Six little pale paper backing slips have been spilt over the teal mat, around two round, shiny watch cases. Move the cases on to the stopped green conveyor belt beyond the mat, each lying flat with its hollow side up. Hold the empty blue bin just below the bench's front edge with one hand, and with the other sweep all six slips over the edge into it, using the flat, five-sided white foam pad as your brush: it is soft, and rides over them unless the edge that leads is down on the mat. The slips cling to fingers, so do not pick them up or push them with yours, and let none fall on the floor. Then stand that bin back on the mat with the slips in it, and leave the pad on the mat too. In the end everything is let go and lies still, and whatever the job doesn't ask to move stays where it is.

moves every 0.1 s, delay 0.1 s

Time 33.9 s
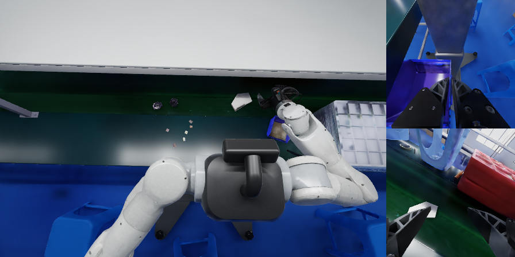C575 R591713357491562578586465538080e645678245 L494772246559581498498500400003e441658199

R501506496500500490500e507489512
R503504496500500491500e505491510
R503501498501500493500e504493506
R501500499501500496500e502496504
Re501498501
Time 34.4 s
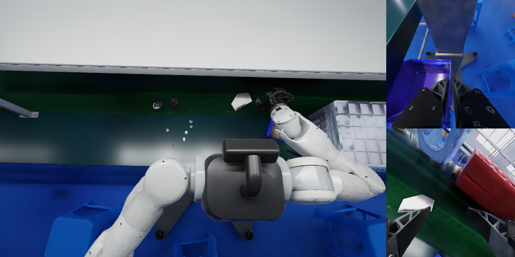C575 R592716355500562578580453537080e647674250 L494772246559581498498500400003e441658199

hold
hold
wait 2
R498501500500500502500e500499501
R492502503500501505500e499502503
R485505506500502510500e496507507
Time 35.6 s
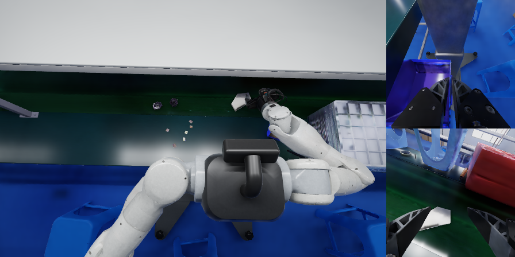C575 R574721360483560578595490529080e642681259 L494772246559581498498500400003e441658199

R452503520496510526500e483514536
R450504518494511525500e481511541
R450507515491511522500e479506546
R452510511489512518500e477501549
R457513507487513513500e476494551
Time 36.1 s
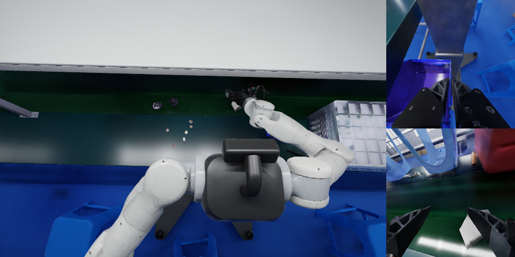C575 R550729364474565572594534504080e633684278 L494772246559581498498500400003e441658199

R464516502485513508500e475488552
R475517499486513503500e475481550
R487518497487514498500e475475547
R501517496487516493500e475470544
R512512498489517490500e475467540
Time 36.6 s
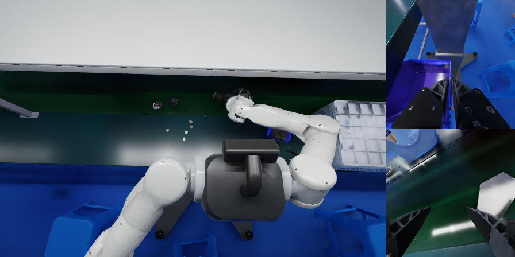C575 R542744358491584553589531466080e622676301 L494772246559581498498500400003e441658199

R521507499492517488500e477465534
R528502501494517487500e479465528
R531496503496517487500e481466523
R530492504498515488500e484469518
R525491504500512490500e487474513
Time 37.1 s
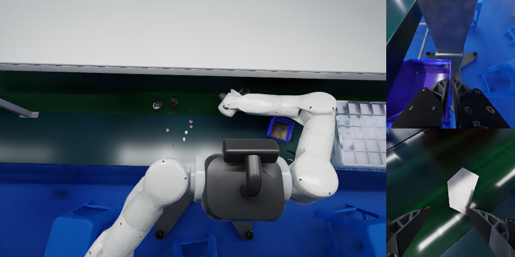C575 R558748355526589538576505436080e612661314 L494772246559581498498500400003e441658199

R519491505501510493500e491481509
R511493504501506496500e494488505
R503496503e498495502
R500499502
hold
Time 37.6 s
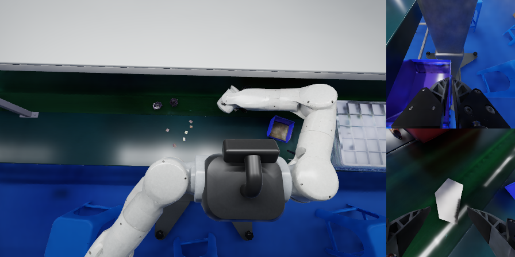C575 R564746356536587535570500428080e609655317 L494772246559581498498500400003e441658199

hold
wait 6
R500506500
R500512500
R500514499
R500515498e492496504
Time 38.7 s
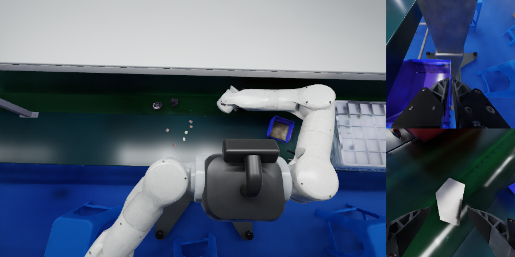C575 R564749357536586535570501428080e608656317 L494772246559581498498500400003e441658199

R500515498e491494505
R500509502
R500506502
R501506500
R501506499
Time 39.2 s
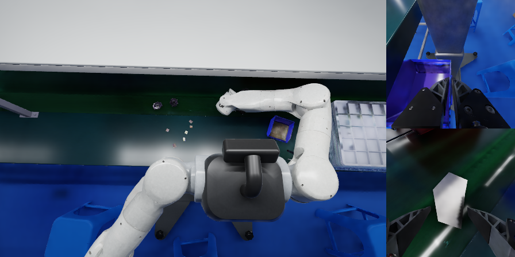C575 R563754357536586536570501428080e605656318 L494772246559581498498500400003e441658199

R501504499499499500460e497495502
R501502499499499500460e497494502
R500498502501500500475
R500499501501500500491
R500500500500500500491
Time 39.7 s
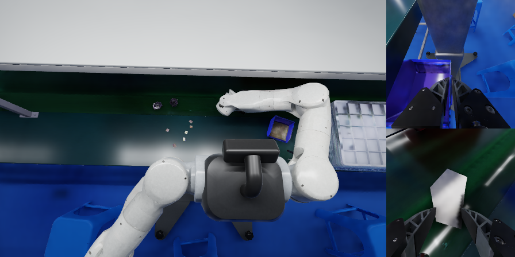C575 R564755356535587535570500429050e605656319 L494772246559581498498500400003e441658199

R500500500500500500490
R500494500
R500488500
R501484500
R501484501
